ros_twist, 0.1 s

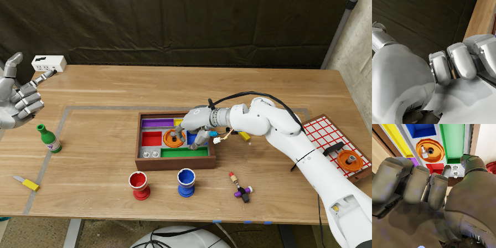R 509 -19 126, -6 11 -99, -79 -62 -2, 22, tips -62 -149 226, -58 -179 227, -31 -147 129, -10 -149 125, 9 -156 118. L 525 339 441, 53 -75 40, 45 -15 -88, 95, tips -64 112 217, -67 226 217, -20 149 122, 1 151 118, 20 157 110. Camera 26 -13 889, 59 0 -80, -1 -100 0

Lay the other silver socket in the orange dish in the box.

right_twist: {linear: {x: -0.007, y: -0.055, z: 0.015}, angular: {x: -0.01, y: -0.02, z: -0.09}}
right_gripper: {position: 0.025}
right_thumb: {thumb_x: 0.000, thumb_y: 0.000, thumb_z: 0.000}
right_index: {index_x: 0.000, index_y: 0.000, index_z: 0.000}
right_middle: {middle_x: 0.000, middle_y: 0.000, middle_z: 0.000}
right_ring: {ring_x: 0.000, ring_y: 0.000, ring_z: 0.000}
right_little: {little_x: 0.000, little_y: 0.000, little_z: 0.000}
left_twist: {linear: {x: 0.000, y: 0.000, z: 0.000}, angular: {x: 0.00, y: 0.00, z: 0.00}}
left_gripper: {position: 0.095}
left_thumb: {thumb_x: 0.000, thumb_y: 0.000, thumb_z: 0.000}
left_index: {index_x: 0.000, index_y: 0.000, index_z: 0.000}
left_middle: {middle_x: 0.000, middle_y: 0.000, middle_z: 0.000}
left_ring: {ring_x: 0.000, ring_y: 0.000, ring_z: 0.000}
left_little: {little_x: 0.000, little_y: 0.000, little_z: 0.000}
